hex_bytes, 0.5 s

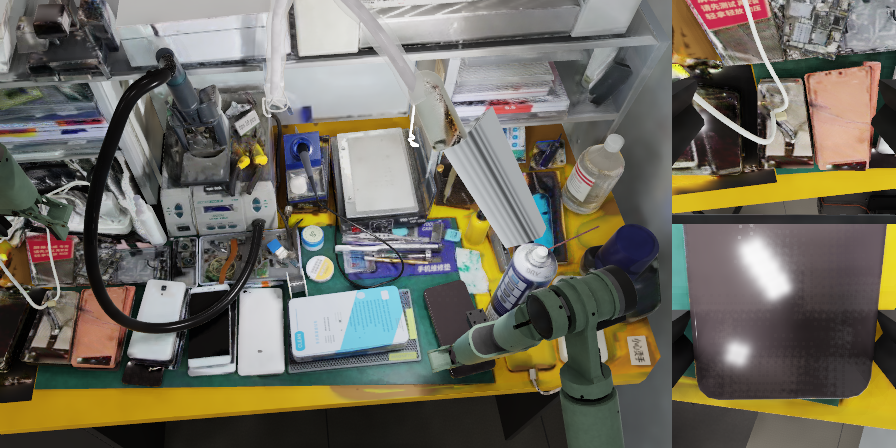R 214 923 316, -5 98 19, 97 0 23, 75. L -457 764 455, 0 100 2, 100 0 -7, 75. Camera 941, 0 85 52, 100 0 0

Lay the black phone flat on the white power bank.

7B37DD71580380F7A11F3800800800800800800000
